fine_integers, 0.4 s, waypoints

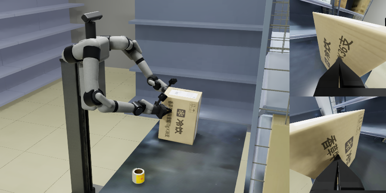R 432 107 211, 63 73 -26, 70 -68 -20, 0. L 413 299 210, 73 -63 -27, -60 -77 20, 0. Camera 923 -1650 967, -33 88 -34, 94 35 0
43223,10708,21131,-19925,-6681,-13846,0,41287,29920,21028,20768,-5317,14574,0

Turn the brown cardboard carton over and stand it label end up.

40617,9538,19762,-20080,-6585,-13025,0,39303,30461,20320,20700,-5135,13904,0
